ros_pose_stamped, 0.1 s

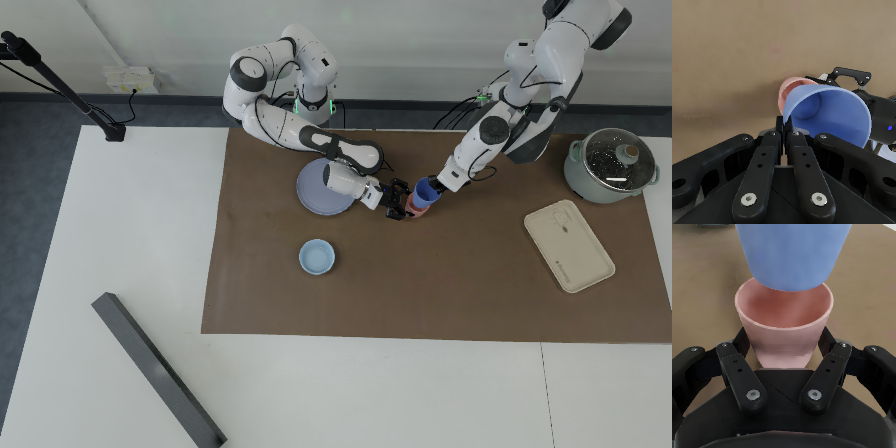R 488 -31 56, 13 90 -42, 99 -15 0, 73. L 494 22 214, 2 -9 -100, 7 -99 10, 4. Camera 953 -294 1300, -30 -1 -95, -2 100 0
right_pose: {position: {x: 0.4882, y: -0.0307, z: 0.0558}, orientation: {x: -0.639, y: -0.551, z: -0.406, w: 0.351}}
right_gripper: {position: 0.0726}
left_pose: {position: {x: 0.4944, y: 0.0218, z: 0.2136}, orientation: {x: 0.998, y: 0.037, z: 0.006, w: 0.047}}
left_gripper: {position: 0.0044}

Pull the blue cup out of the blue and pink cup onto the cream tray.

right_gripper: {position: 0.0330}
left_pose: {position: {x: 0.4893, y: 0.0195, z: 0.2231}, orientation: {x: 0.998, y: 0.035, z: 0.001, w: 0.050}}
left_gripper: {position: 0.0000}
